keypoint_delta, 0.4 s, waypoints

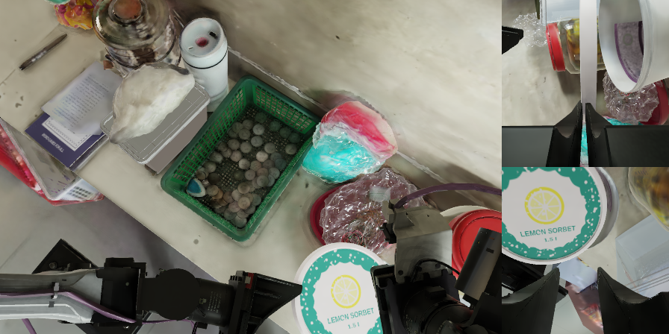R 185 555 -25, -3 95 30, 98 -3 17, 37. L 56 626 3, 95 23 -20, -23 97 6, 2. Camera 795, -1 95 30, 100 1 0

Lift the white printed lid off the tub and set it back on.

R500501501496500498505501500 L517538497508474502503483504
